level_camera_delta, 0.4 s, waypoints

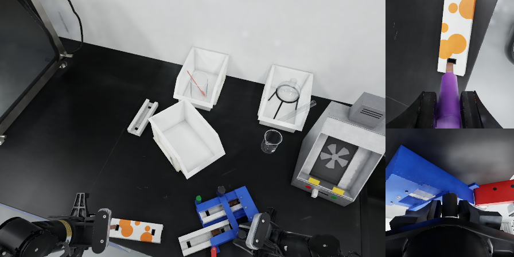R 132 724 126, -65 70 29, -40 0 -92, 22. L -231 649 126, 19 95 25, -1 26 -97, 17. Camera 790, 0 84 54, 100 -1 0

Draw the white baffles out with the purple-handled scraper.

R500500500499499500478 L518479510501500500483
